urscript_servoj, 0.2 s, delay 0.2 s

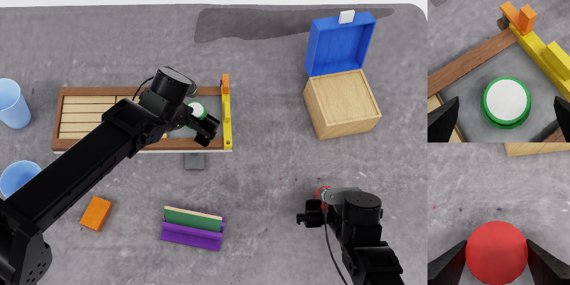R joints 0 50 17 -10 -1 0, 261 -313 48, 71 -1 -70, -1 -100 0, 56. L joints -36 118 101 -32 0 0, 437 -23 142, 52 -40 -76, -61 -79 0, 86. Camera -13 -14 928, 43 -6 -90, -6 -100 4
servoj([0.0033, 0.8764, 0.2921, -0.1752, -0.0159, -0.0034]) # right
rq_move(93) # right
servoj([-0.6220, 2.0637, 1.7561, -0.5644, -0.0062, 0.0063]) # left
rq_move(5) # left

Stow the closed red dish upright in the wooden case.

servoj([-0.1409, 1.2224, 0.6802, -0.2360, -0.1538, -0.1489]) # right
rq_move(133) # right
servoj([-0.6675, 1.6291, 1.1474, -0.3211, -0.2028, -0.1864]) # left
rq_move(0) # left
